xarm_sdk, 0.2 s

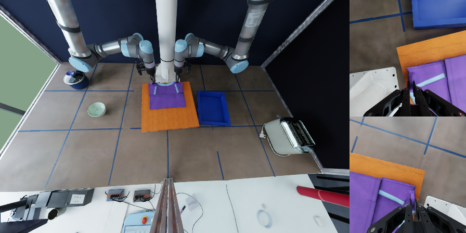R 209 -127 133, 0 0 -100, -95 -30 0, 11. L 191 92 130, 0 0 -100, 98 -18 0, 12. Camera 861 -1 815, -41 7 -91, 5 100 5
right.set_servo_cartesian([208.7, -127.4, 132.9, 179.9, -0.3, -72.3])
right.set_gripper_position(110)
left.set_servo_cartesian([191.4, 92.2, 129.9, 179.9, -0.3, 79.5])
left.set_gripper_position(112)

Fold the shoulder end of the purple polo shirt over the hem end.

right.set_servo_cartesian([227.7, -125.6, 188.8, 179.9, -0.2, -74.1])
right.set_gripper_position(1)
left.set_servo_cartesian([210.4, 93.0, 187.6, 179.9, -0.2, 81.0])
left.set_gripper_position(4)
